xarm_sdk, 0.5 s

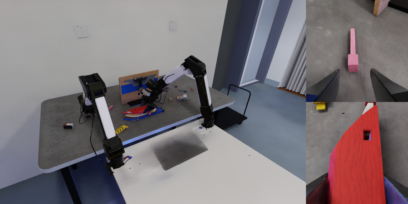R 304 7 48, 0 70 -71, 100 1 0, 54. L 465 223 30, 50 -68 -54, -80 -60 2, 35. Camera -577 430 666, 75 -43 -49, -50 -87 0
right.set_servo_cartesian([303.6, 6.7, 48.4, 179.7, -44.7, 90.5])
right.set_gripper_position(520)
left.set_servo_cartesian([464.6, 223.3, 29.9, 178.1, -57.2, -51.2])
left.set_gripper_position(338)

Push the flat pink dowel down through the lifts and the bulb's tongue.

right.set_servo_cartesian([301.6, 9.0, 49.1, 179.7, -45.1, 91.4])
right.set_gripper_position(128)
left.set_servo_cartesian([478.1, 213.2, 19.0, 178.9, -56.9, -51.2])
left.set_gripper_position(337)
